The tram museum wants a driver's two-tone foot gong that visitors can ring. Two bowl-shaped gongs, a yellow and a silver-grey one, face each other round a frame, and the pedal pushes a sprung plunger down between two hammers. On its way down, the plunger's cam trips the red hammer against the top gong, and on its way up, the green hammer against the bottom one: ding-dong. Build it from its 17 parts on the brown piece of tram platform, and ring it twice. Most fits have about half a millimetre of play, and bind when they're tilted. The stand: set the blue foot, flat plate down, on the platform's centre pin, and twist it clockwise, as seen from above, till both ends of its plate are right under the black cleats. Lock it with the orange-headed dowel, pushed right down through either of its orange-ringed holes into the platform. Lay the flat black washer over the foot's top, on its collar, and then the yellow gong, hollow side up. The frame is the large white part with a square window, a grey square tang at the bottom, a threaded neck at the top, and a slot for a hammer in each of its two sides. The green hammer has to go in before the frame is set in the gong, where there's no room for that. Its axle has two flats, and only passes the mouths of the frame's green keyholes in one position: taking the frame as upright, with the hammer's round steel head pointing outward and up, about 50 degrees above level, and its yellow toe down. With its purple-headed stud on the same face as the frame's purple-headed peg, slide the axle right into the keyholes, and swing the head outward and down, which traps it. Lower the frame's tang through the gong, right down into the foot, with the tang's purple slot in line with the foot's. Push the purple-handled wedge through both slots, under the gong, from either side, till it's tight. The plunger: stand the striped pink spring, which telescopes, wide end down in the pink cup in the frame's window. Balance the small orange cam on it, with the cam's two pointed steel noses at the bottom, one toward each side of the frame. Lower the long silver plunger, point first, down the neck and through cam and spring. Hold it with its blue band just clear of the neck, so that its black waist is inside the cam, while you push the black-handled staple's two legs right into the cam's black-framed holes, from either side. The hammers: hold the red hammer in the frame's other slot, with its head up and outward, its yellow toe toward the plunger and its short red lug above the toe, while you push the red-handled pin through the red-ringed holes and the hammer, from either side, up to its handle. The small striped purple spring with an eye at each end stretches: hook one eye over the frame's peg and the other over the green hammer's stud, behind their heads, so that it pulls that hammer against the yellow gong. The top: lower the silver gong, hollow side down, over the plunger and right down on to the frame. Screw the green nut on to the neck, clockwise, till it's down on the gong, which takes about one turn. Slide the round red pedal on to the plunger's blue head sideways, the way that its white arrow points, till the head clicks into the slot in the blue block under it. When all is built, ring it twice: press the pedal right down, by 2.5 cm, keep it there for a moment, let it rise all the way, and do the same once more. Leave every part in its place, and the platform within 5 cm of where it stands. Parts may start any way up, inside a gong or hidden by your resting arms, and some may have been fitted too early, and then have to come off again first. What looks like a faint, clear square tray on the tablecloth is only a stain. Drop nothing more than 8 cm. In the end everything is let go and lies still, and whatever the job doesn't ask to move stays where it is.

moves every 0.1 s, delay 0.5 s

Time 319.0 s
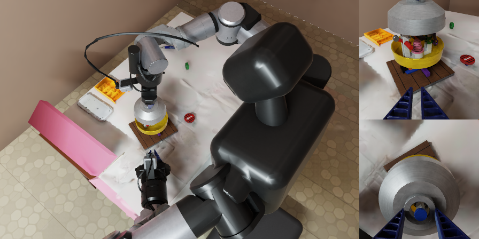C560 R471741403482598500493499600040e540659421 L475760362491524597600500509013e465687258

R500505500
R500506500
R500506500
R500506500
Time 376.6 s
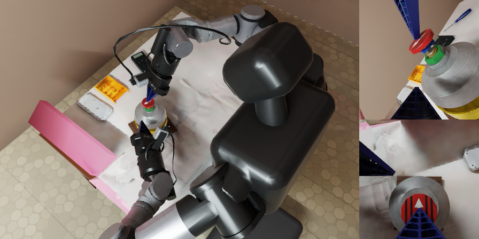C560 R470736402457585471443499582000e561676438 L464745387479510597574567509000e467699266

hold
hold
hold
hold
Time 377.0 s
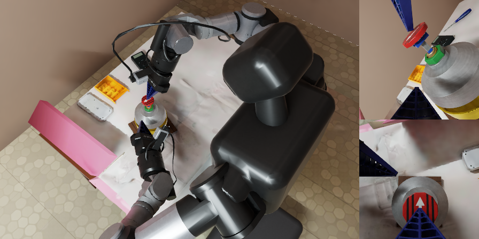C560 R470732402457585471443499582000e561674438 L464745387479510597574567509000e467699266

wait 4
R500505499
R500510499
R500514499
R501515499
R502511499
R503512500
R502513499
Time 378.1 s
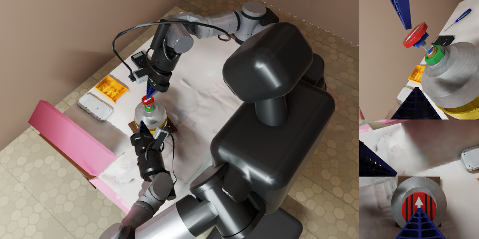C560 R470733403456585472443498582000e561674438 L464745387479510597574567509000e467699266

R502514499
R502510500
R503510500
R503511500
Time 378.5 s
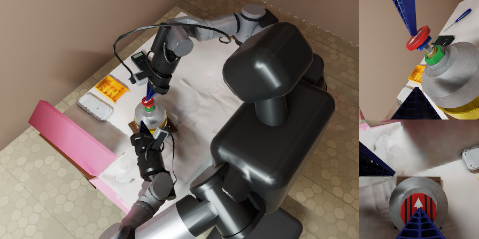C560 R470736403456585471443498582000e561676438 L464745387479510597574567509000e467699266

R503513499
R503512499
R503510500
R503508500
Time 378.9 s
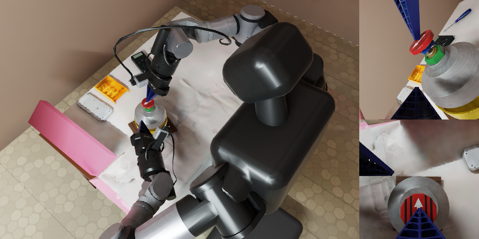C560 R470738403456585471443498582000e561677437 L464745387479510597574567509000e467699266

R503507500
R503507500
R503507500
R503507500
